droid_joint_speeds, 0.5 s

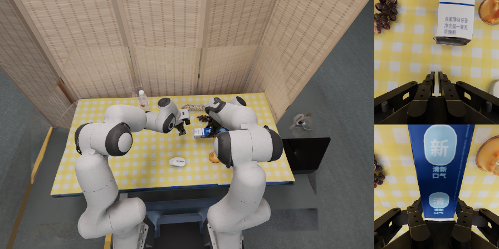R joints 9 15 -11 -129 41 134 10, 521 -195 114, -2 43 -90, -100 -4 0, 52. L joints 15 30 -40 -122 6 154 14, 537 -41 94, 2 -31 -95, -99 -11 1, 8. Camera -147 -16 1242, 54 -4 -84, -3 -100 2

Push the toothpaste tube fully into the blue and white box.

[-0.03, 0.17, 0.04, 0.03, 0.14, 0.08, -0.16, 0.39, 0.29, -0.18, -0.16, -0.10, -0.18, -0.10, 0.24, 0.91]
